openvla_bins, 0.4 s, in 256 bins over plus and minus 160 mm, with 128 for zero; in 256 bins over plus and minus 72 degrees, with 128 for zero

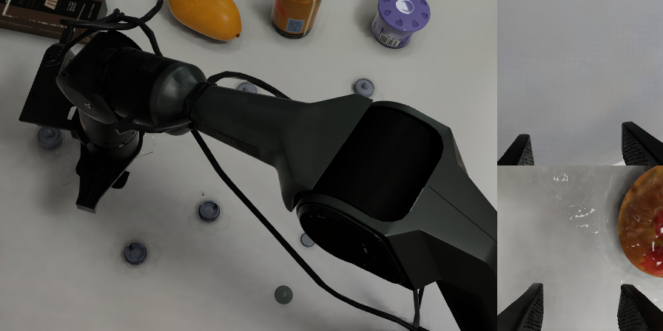R -164 -4 698, -18 34 92, 26 -89 37, 41. L -241 -259 581, 22 -84 49, 95 29 7, 50. Camera 708, 10 -38 -92

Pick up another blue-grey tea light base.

197 158 121 116 154 174 108 211 140 138 126 136 147 129
